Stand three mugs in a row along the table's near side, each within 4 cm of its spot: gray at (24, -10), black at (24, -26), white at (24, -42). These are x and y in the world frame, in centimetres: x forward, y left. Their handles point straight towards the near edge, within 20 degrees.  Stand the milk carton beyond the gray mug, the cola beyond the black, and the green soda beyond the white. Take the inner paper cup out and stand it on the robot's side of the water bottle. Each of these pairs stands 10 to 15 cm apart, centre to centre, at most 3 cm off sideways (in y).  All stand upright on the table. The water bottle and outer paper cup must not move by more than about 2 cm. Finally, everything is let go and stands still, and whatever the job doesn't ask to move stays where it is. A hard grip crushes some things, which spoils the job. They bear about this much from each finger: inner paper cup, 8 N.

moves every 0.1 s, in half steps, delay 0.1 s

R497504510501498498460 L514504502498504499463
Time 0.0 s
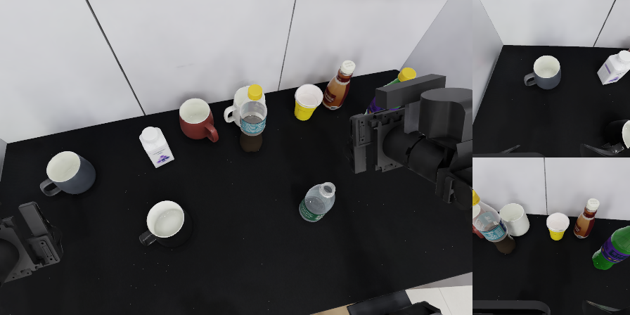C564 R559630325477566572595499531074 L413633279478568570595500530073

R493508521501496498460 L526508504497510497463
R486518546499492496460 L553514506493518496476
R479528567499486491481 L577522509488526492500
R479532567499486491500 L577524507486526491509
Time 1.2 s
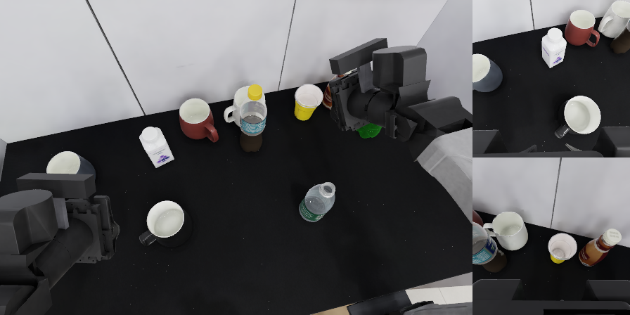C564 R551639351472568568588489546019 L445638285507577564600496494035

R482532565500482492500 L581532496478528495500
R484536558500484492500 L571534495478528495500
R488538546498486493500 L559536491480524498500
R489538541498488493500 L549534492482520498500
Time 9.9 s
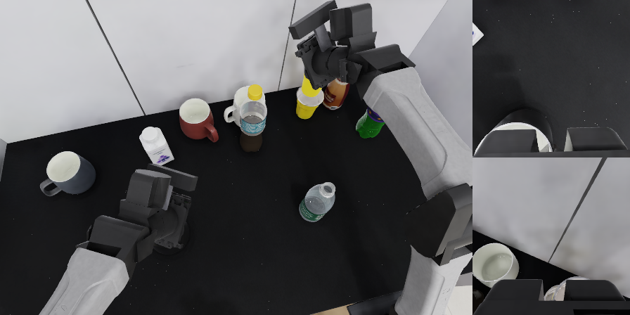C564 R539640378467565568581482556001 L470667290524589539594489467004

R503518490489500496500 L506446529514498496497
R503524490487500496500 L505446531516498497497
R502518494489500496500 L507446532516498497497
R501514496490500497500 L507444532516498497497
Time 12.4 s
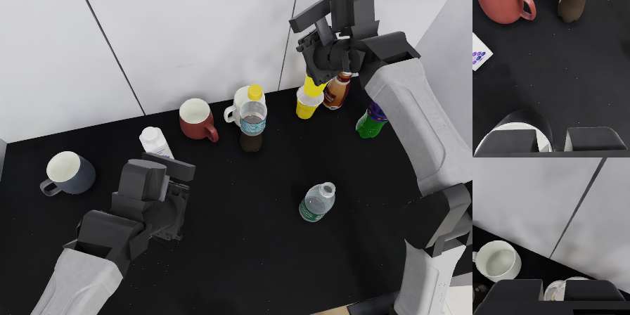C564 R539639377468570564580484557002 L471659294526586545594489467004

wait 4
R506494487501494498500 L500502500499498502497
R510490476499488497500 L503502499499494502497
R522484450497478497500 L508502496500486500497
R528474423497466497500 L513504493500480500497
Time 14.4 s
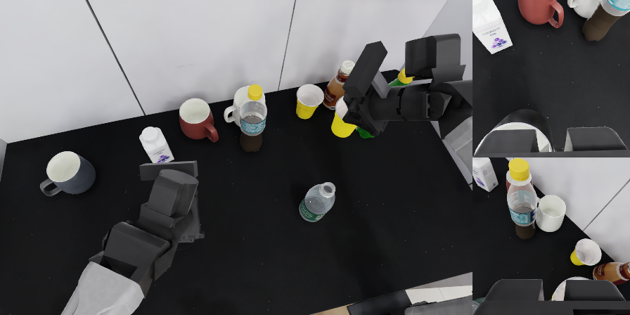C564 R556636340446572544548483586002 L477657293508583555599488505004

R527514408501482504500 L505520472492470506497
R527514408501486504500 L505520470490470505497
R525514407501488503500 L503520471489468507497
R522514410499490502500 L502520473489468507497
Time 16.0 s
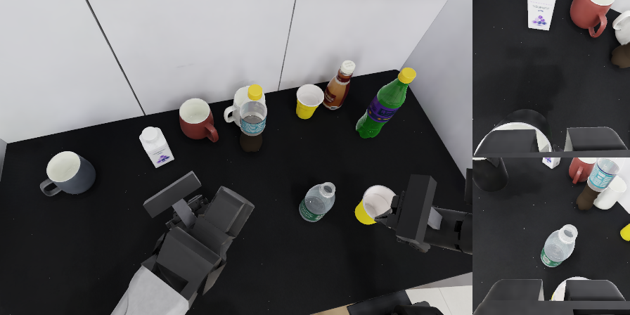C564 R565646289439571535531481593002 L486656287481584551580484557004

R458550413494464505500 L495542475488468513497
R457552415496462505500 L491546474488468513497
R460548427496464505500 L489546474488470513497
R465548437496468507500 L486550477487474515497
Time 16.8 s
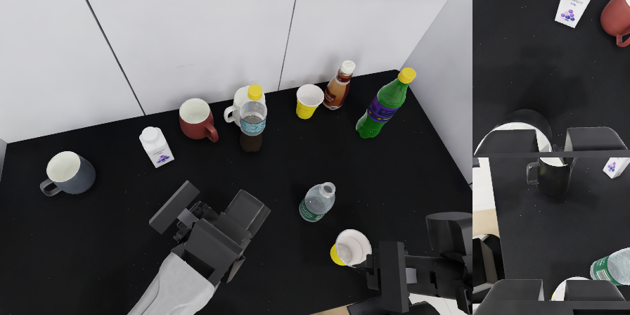C564 R556658270430570513502485599002 L488661286470585544564483575004

R489532495502494507500 L486548477487496515497
R490524497503494505500 L486548477486498517497
R492522500503494505500 L484552476486500517497
R492522500503496505500 L484554476486500517497
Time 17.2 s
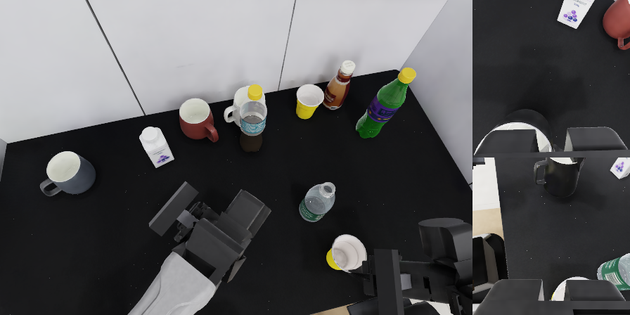C564 R556661269429570513502484599002 L488661286470585544562483576004

R492526500503496505500 L484556476486502517497
R492524498 L484556476486502517497
R492522500 L485556474484502516497
R492516500 L485552474484502516497
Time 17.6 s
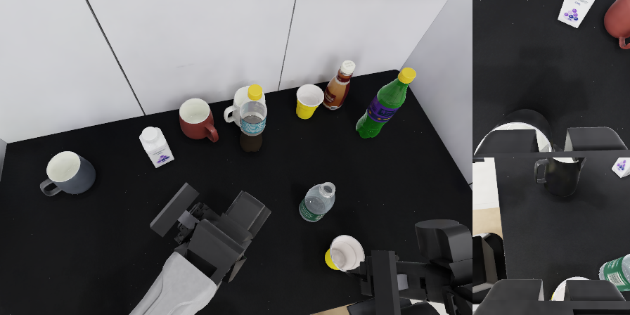C564 R556663269429569513502483599002 L488663287470584544562483576004

R492512498 L485550474484502516497
R493510496 L485548474484502516497
R493510496 L485548474484502516497
R493510496 L485544474487500515497
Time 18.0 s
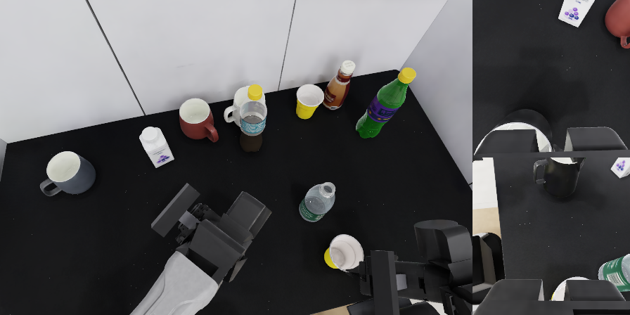C564 R556664269429569513502482598002 L488666286468585542563486576004

R493510496 L487526481491500510497
R495508496 L489506488496500505497
R496504499 L492500491
L492500491
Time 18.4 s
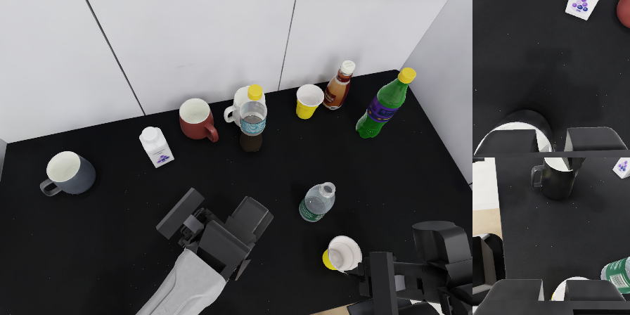C564 R555665269428568512501483599002 L487669285465585540564490576004

L492500491
L494500492
L494500492
L494500492
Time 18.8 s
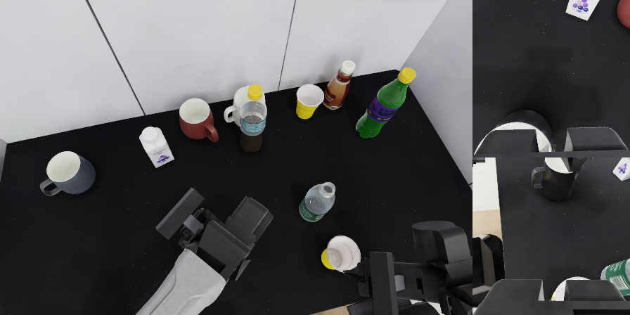C564 R555665269427568512500482598002 L487669284465585540563490577004

L494500492
L497500495
hold
hold
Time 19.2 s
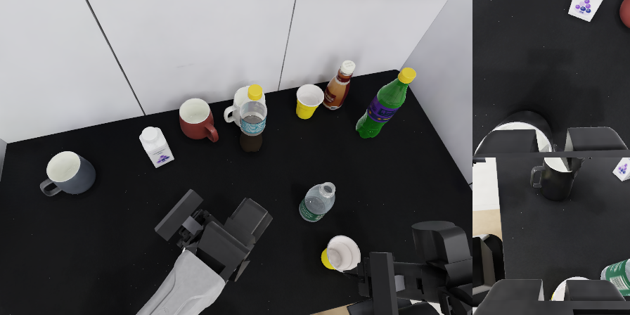C564 R555665269427568512500482598002 L486669284464584540563491577004

hold
R501500498498500499519 L501500498498500499531
R501500498498500499519 L503500499498500499531
R501500498498500499509 L503498499498500499527
L512498510504500495505
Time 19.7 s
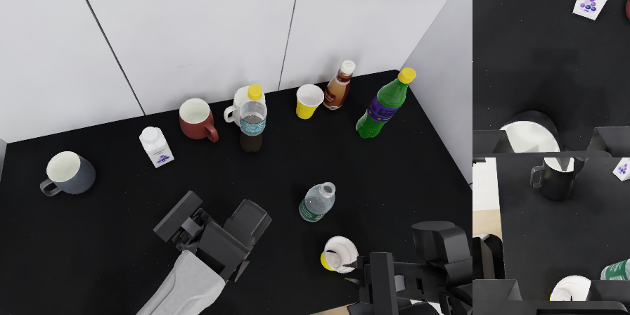C564 R555665269427568512500482598020 L484669282462585537564495577036

L514496515506500494500
L516496517506500494500
L514496515506500494500
L512496514504500493500
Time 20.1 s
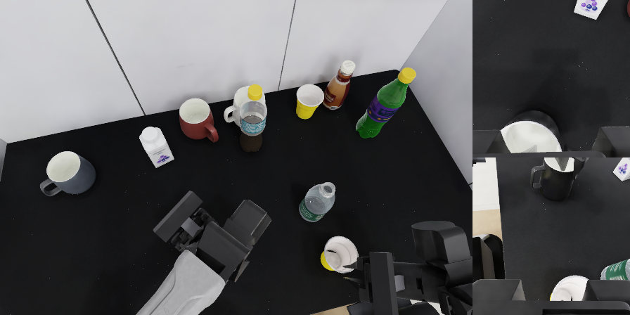C564 R555665269427568512500483598020 L484669282462585537564495577033

L511496512504500495500
R503490499 L508492507
R504482499 L505488504
R506462500 L503478499
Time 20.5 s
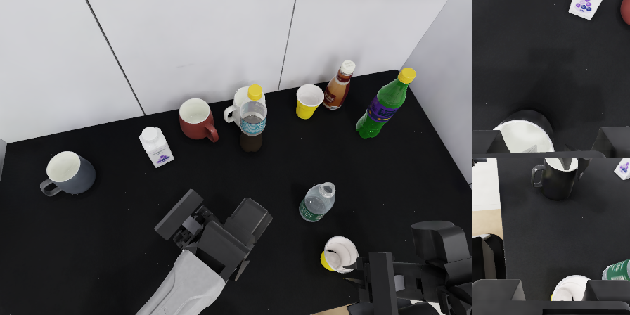C564 R555665268428568510499484599020 L486668284465585540564491577033

R510444503 L502470494
R505422512501504504500 L502458488
R500412519498508508500 L502450482
R484408539495518511540 L498438480496502507500
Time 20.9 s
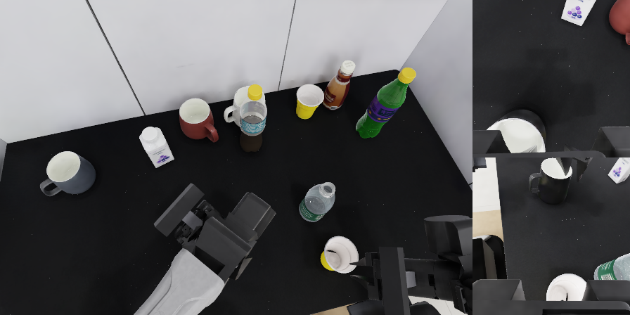C564 R556655271428568513502484599020 L488661285466584542564488576033

R471410558492528512540 L493428481495504511500
R463422566490534512534 L475444500495506515540
R460430575492540512512 L457466518495510522540
R468440574495540509500 L444496524494510527528
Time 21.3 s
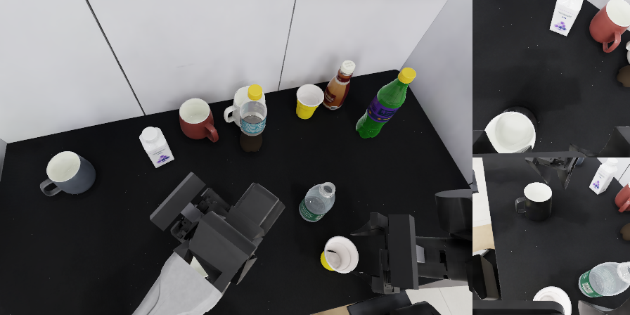C564 R552644277426565516511489599065 L490649286469583546566484573057

R467446580499542510500 L434512536492510527506
R462446587501542509500 L433512546494508525500
R463448585503540509500 L441508549497508522500
R461448591503540509500 L449504557502510520500
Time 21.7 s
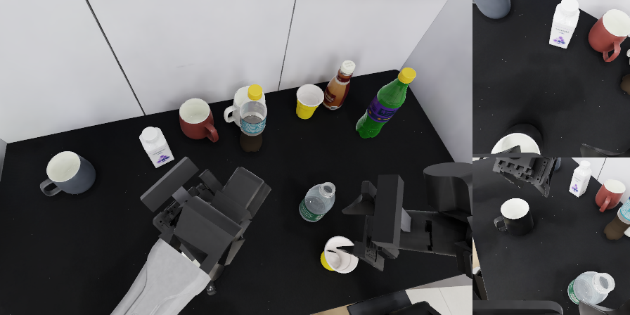C564 R545638288427564524528495596066 L482648293464581546571491570074

R460448594505540510500 L449504562503510518500
R460450588506538508500 L452504560503510516500
R459450592508536509500 L449506564503510516500
R459450592508538509500 L449506564503510518500
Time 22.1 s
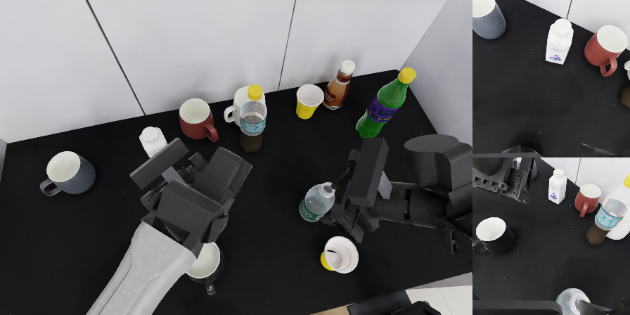C564 R539634299431564534542497591066 L476647301463578550574492567074

R462452589508534509500 L454506561503510516500
R459452590508534509500 L453506563503510516500
R457450591508534509500 L449506562503510516500
R459452586508532509500 L452506560502508515500
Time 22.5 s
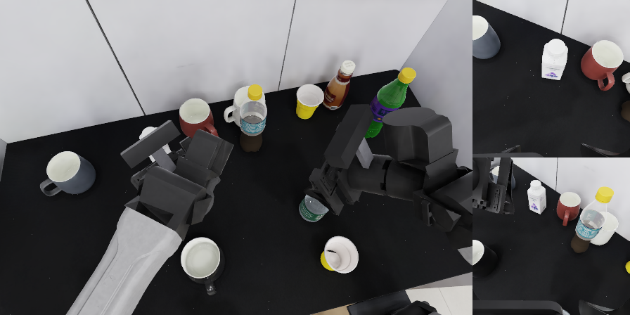C564 R533631311435563543553497585066 L470646309463575554578494562074

R458452587508532509500 L451508562502508515500
R459454586508534509500 L451510564502510515500
R460456582508532509500 L455512557502510513500
R457456583508532509500 L455514555502510513500
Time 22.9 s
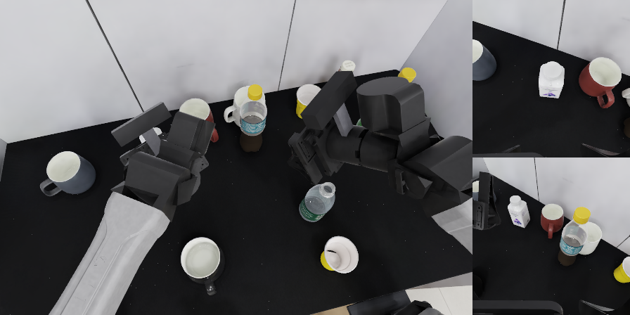C564 R526627323441562551563497577066 L463645319461572558581496559074

R459458586506532508500 L460514553501510511500
R462458580506530508500 L468516549501508509500
R465464571505528510500 L471520545500508508500
R472472556504526508500 L474524538500508508500
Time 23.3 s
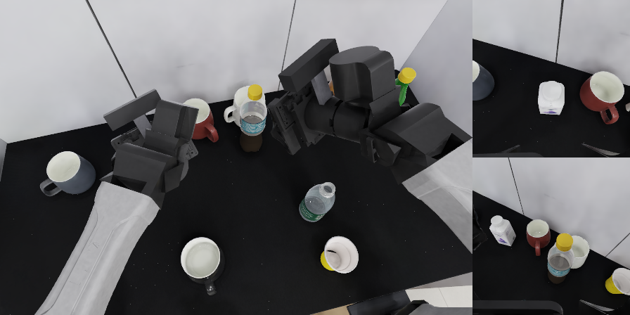C564 R520623335446560559572497569066 L458644325461569562583497555074

R474474549504522508500 L477526533500506506500
R480478538504518508500 L482524524498504506500
R486482531502516507500 L483530520496504505500
R487484527503514505500 L483536516494504505500
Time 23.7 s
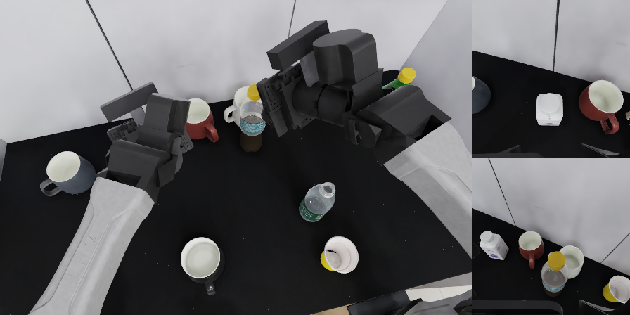C564 R517621340449559563577498564066 L456644329462566565585497553074

R485484527503514505500 L483538516494502505500
R485488522503512505500 L481540513494502505500
R488490519503510505500 L482544509492500506500
R488492519503510505500 L486548506492500506500
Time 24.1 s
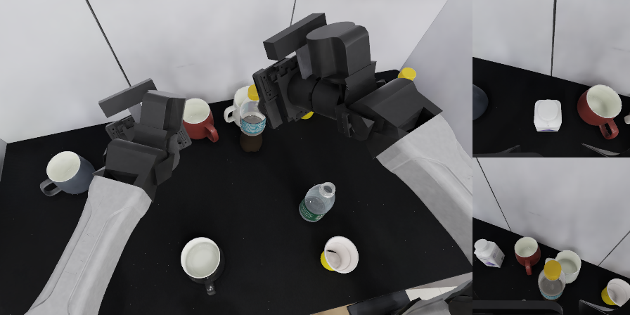C564 R515620344451558565579498561066 L455643332463564567586497551074

R487490523504512508500 L484550505490500505500
R485488521504510508500 L484550503490500505500
R486486517504508508500 L485546502491500503500
R487482515506506506500 L486546498491498503500
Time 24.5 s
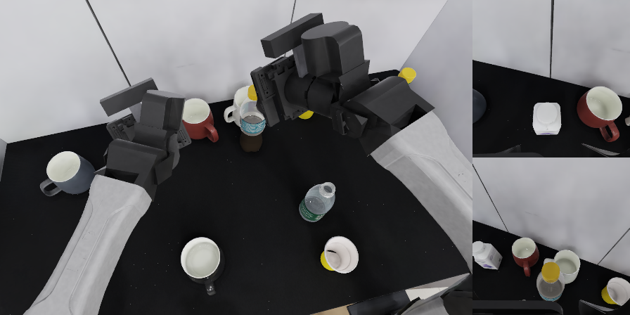C564 R515621345453558566581499559066 L455644333463563568587497550074

R489480513506506506500 L487544496489498503500
R490482512506504506500 L487542496489498503500
R490482512506504506500 L487540496491498503500
R491484510505504506500 L489538495491498503500
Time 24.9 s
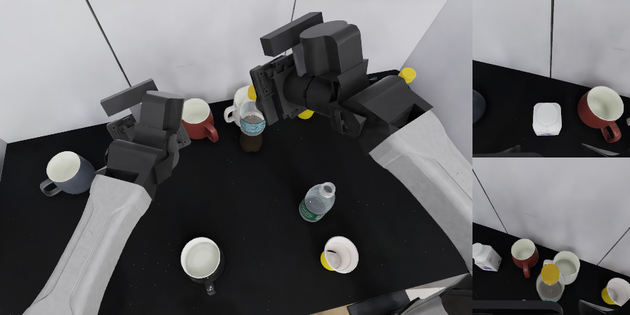C564 R515620345453558567582499558066 L454645333463564567586498550074

R493490508 L493528496492500504500
R496496505 L498514499
hold
R501504498 L499494497
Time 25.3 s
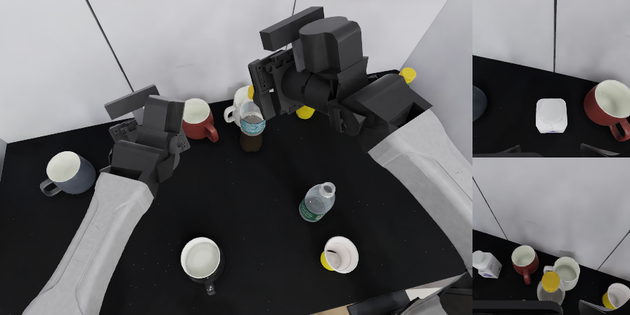C564 R513618347453555569582500557066 L453650333462566564586501550074

L501494498
R501504498 L501494498
L500492500
L500492500
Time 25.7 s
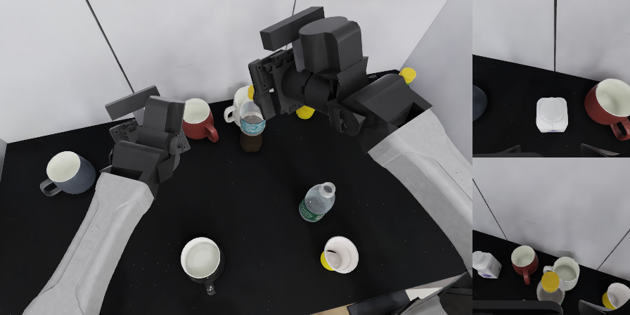C564 R513618347453555569583500556066 L453651333462566564587502550074

L500490500
L500490500
L500490500
L500490500
R496510505 L496500507
R493516510 L493510515
R483532522 L484532533
R473542531 L475556547
R475536532 L473566546
R475534532 L474582550
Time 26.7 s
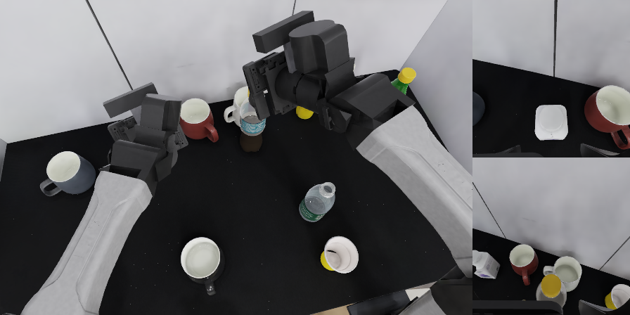C564 R510624350453557568582500557066 L450654337460564565586501551074

R477532533 L479580552
R480524531 L486564550
R480518529 L489548547502502494500
R485508522 L494528538504502495500
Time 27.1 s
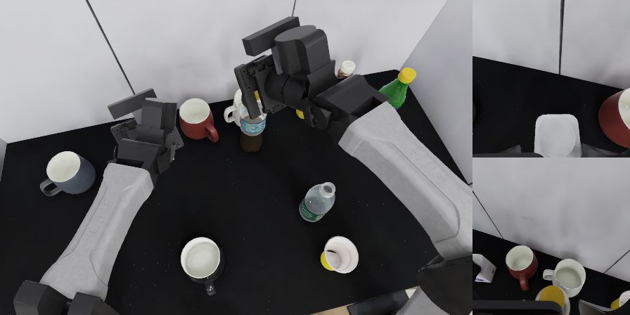C564 R508630354454557567582500557066 L446665341459566563586504552074

R488496519505500504500 L500516534506502495500
R491484514507500504500 L502512526504504495500
R491480514507500504500 L504514522
R495482511507500504500 L503516518
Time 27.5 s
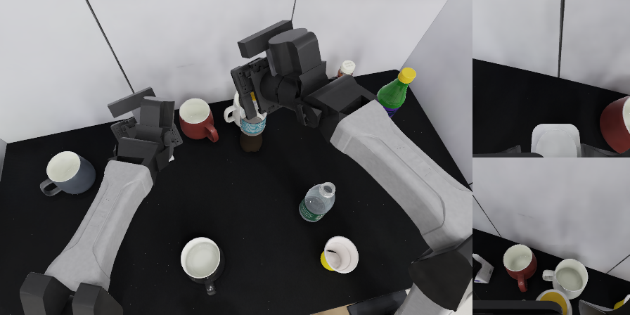C564 R507633356454558567582500557066 L446666344460566564586502551074

R495484509505500504500 L502518515
R496488507 L500516513
R498490506 L500516513
R498490506504500501460 L500514513501502498460
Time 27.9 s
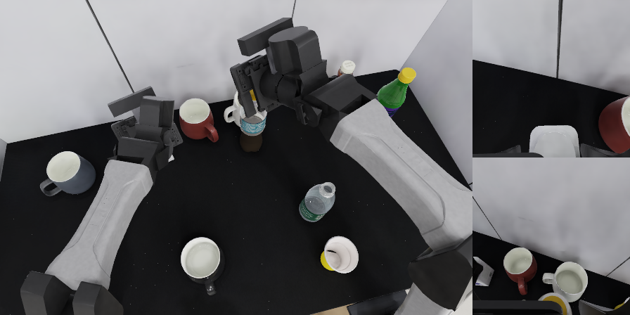C564 R506631356453557568582500557066 L446666345461566565586501551074

R499494504504500501460 L501514509501500498460
R499496504502500501460 L501510504498500499460
R499496502502500501470 L501510503499500497460
R501496503502500501474 L502510501499500497460
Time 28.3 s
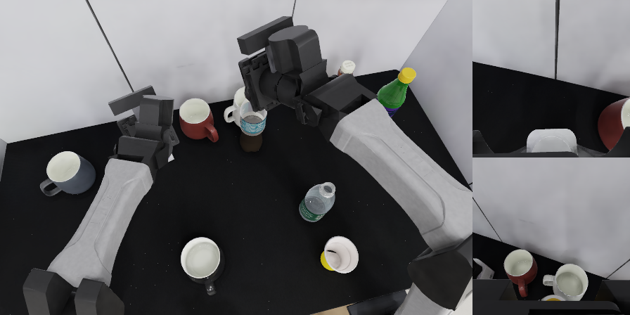C564 R506631356453556568582500557028 L446667346462566565587501550051

R501496503502500501474 L501510498501498498460
R501498503502500501474 L501510498
R501490503 L501504498
R501486503 L501498498
R501470503 L501484498
R501458503 L501470498
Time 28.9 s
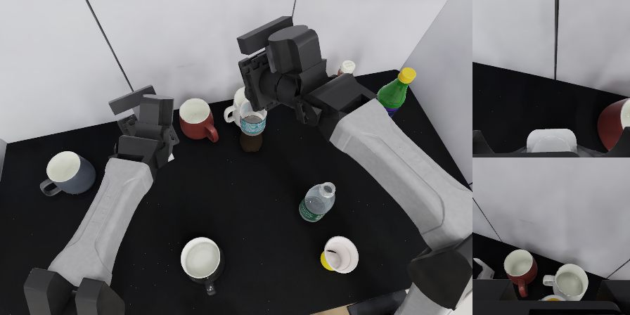C564 R506631357453556568582500557028 L446667346461566565587501550050

R502444501 L501456498
R505434497 L501442498
R506440495 L501436496
R506452494 L501432496
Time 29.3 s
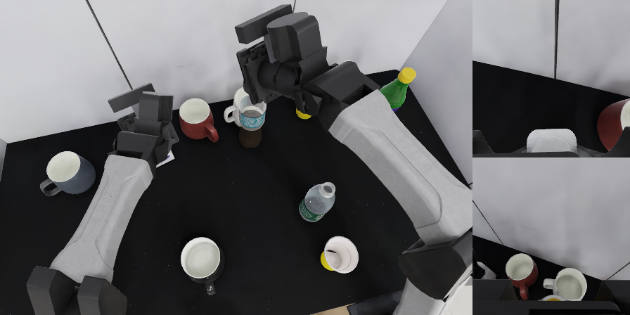C564 R505625358453556568582500557028 L446667346462568563586501550050

R507474492 L499438497
R506488494 L499446497506500502490
R506494494 L499456497
R506490495 L499460497
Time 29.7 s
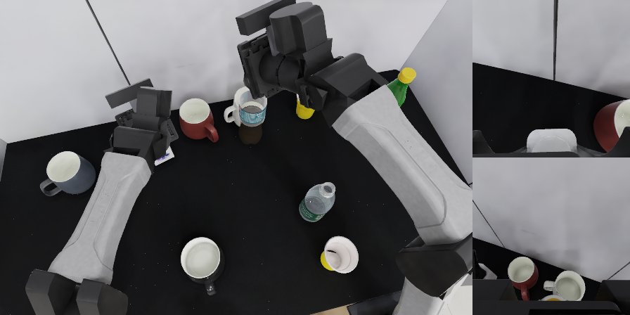C564 R505623357453556568582500557028 L446664346463568563587501550050

R505482497 L496458501507498504490
R504478499 L496456501507498504490
R503478499 L497456503507498504490
R503478499 L497460503507498504490
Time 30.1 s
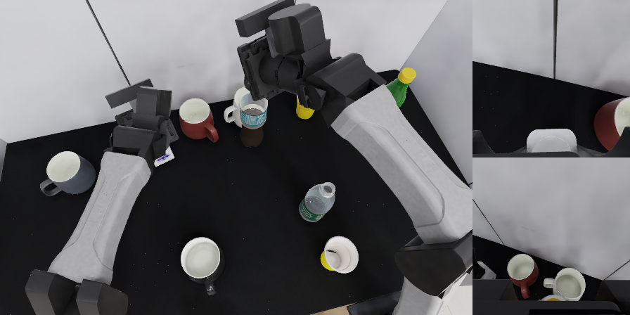C564 R505623357453557568582500557028 L446662346463568563587501550050

R503482499 L496470501505498504490
R503488499 L497486497
R503488499 L499490496
R503488499 L501490496
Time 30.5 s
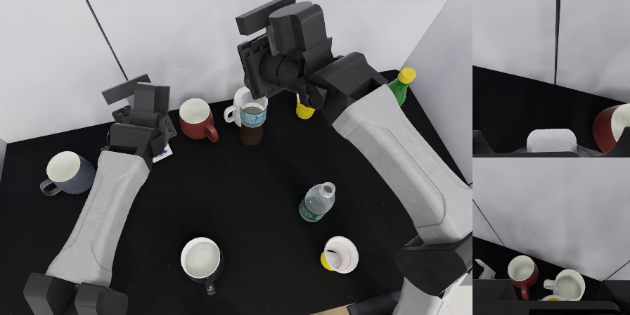C564 R505622357453556568582500557028 L445660346461567564586501551050

R503490499 L501490498
R501490496 L501490498
R501490496 L500490500
R501492498 L502490501
R503492499 L500492500
R503492499 L500492500
R503492499 L500490500
R501492498 L502492501
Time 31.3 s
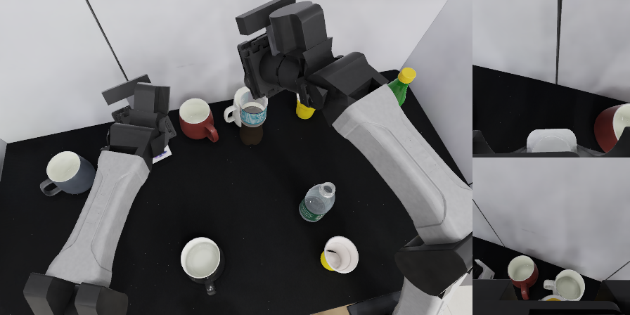C564 R505622357453556568582500557028 L445660346461567563586502551050

R501494498 L502490501
L500494500
L500496500
hold
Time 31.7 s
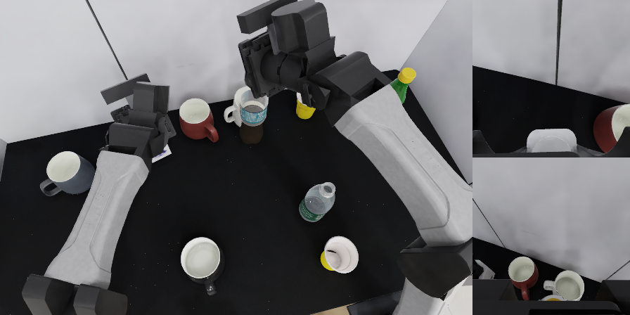C564 R506621357453555569582500557028 L445659346461566564586501551050

hold
L502506501
L502506501
L500506500
L500506500
L500506500
L500506500
R492504491498496499490 L499504497500504500490
R486504483498492499490 L500504494
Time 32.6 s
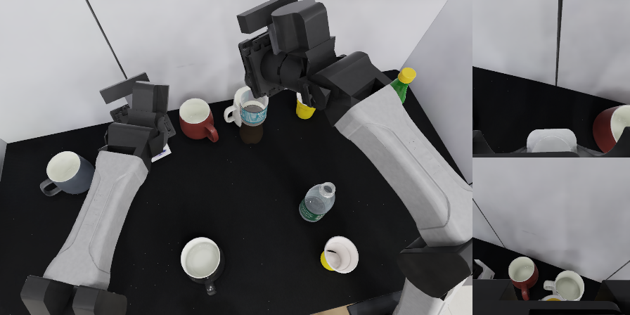C564 R506621357453555569582500557028 L445659346461566564586501551050

R473506460498480499490 L499498483500514500490
R456506438498470499490 L500488479503522497490
R440506418500460500490 L498478474508528496490
R427500412501454503490 L495470477510532495490
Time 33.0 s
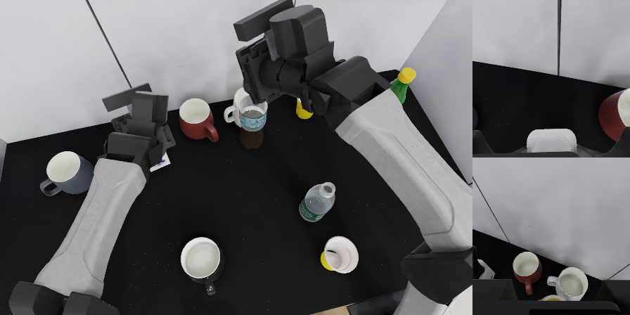C564 R504622352449557565578499562028 L445661340464569563589504546050

R439498428501462504490 L492470491512526495490
R441496435501462504490 L493476489512530495490
R443498436501462504490 L495486482509534497490
R451502443501468503490 L499496477505532497490
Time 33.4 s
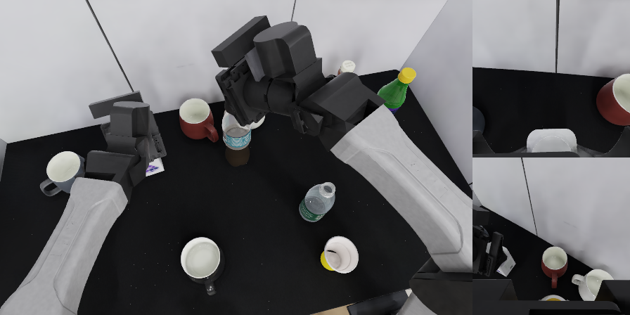C564 R494621340437557553564499577028 L443658334475568569595502532050

R444504430501464503490 L495494469505534497490
R440502425499460504490 L494490465508538496490
R448500433501464504490 L496490465508536496490
R446500431499464504490 L493488456508540496490
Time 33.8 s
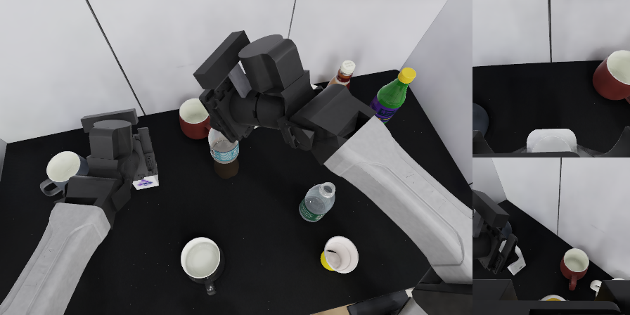C564 R486621329429557541550500587028 L441659324486569571598502518050

R446502424499462502490 L494486452508544496490
R452502433499466502490 L498492453508540496490
R451504428497464501490 L500494448505540497490
R451504428497464501490 L503496444506542495490
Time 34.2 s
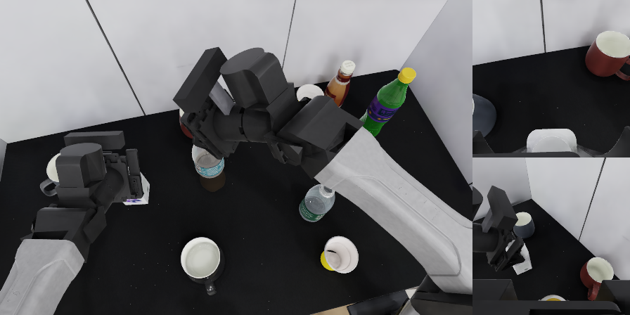C564 R479621320422556530536499593028 L438657314498568573600501502050

R454506431497466501490 L504500440504542495490
R454510431496464499490 L501506431503542497490
R456514434496462499490 L501510431503542497490
R461516444496464499490 L505516437501540496490
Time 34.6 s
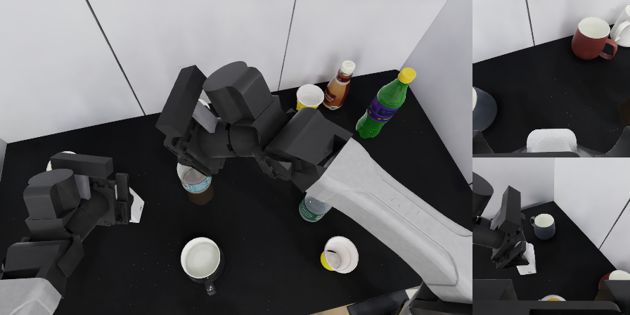C564 R474619310418554518521499598028 L436656302510567574599501486050

R464534455494464498490 L509528450501538496490
R469552465494464494490 L512538462499536496490
R473560473492466493490 L514542469497532495490
R477566478490474491490 L511542485500524494490
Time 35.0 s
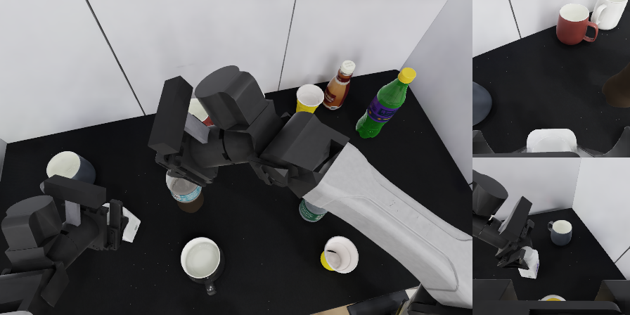C564 R470620305415553507506497600028 L435660294520567571596500472050

R482562484490482493490 L511532497502520494490
R487556488492488493490 L511526505504516495490
R488556490492490493490 L510518509504512495490
R488556492491492495490 L507522511504510495490
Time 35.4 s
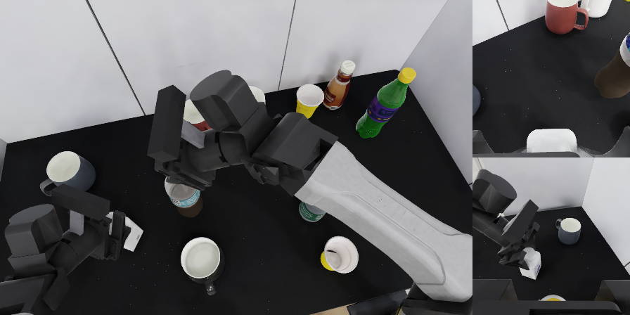C564 R470623304416554502501498600028 L436663292524567570594501467050

R487548494492492498490 L508528509502508494490
R485546495494494498490 L506532506500506494490
R487538496494494498490 L507532504498506493490
R487532496496494501490 L506530506498504493490
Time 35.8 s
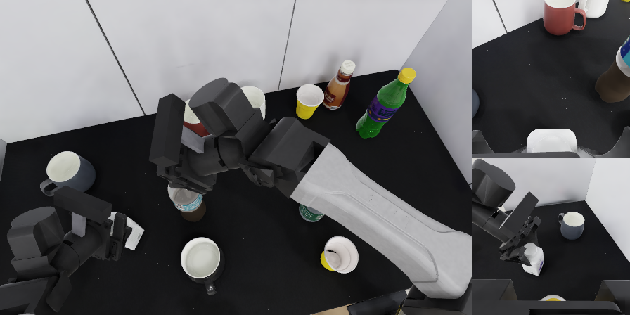C564 R470627304417556501500500600028 L436665292525566571594501465050

R487526496496494501490 L506526508498504493490
R487528494496494501490 L506524506498504493490
R489522495496494501490 L506524506496504492490
R490522493496494501490 L507524504496504492490
